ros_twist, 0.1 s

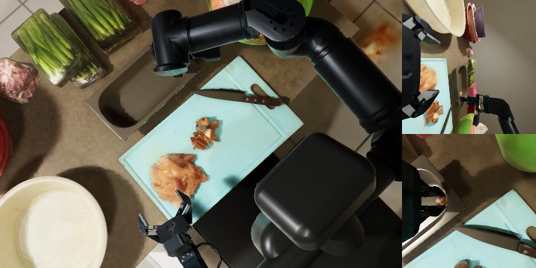R 522 -85 40, 8 -6 -100, -79 60 -10, 21. L 260 222 139, 96 -16 -24, -17 -99 -1, 107. Camera 206 108 1012, 11 -11 -99, -68 -73 0

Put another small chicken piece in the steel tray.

right_twist: {linear: {x: 0.000, y: 0.002, z: -0.017}, angular: {x: 0.00, y: 0.00, z: 0.00}}
right_gripper: {position: 0.016}
left_twist: {linear: {x: 0.000, y: 0.000, z: 0.000}, angular: {x: 0.00, y: 0.00, z: 0.00}}
left_gripper: {position: 0.107}
